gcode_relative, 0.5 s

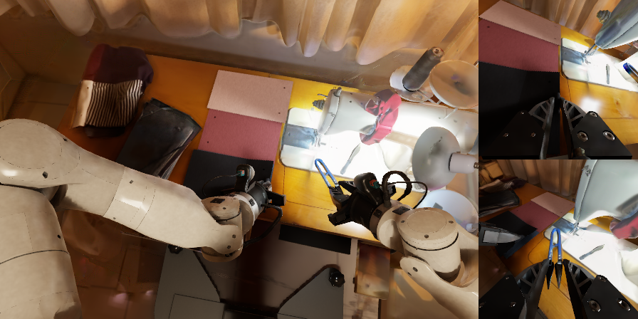R 370 -153 97, 59 39 -71, 56 -83 0, 26. L 384 5 33, 61 -33 -72, -10 -93 35, 9. Camera 117 32 800, 39 5 -92, 11 -99 -1

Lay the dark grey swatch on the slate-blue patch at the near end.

T1 G91 G1 X0.0 Y0.0 Z0.0 A0.0 B0.0 C0.0 S0.0
T2 G91 G1 X-0.5 Y-4.4 Z-8.3 A0.0 B0.0 C0.0 S0.0
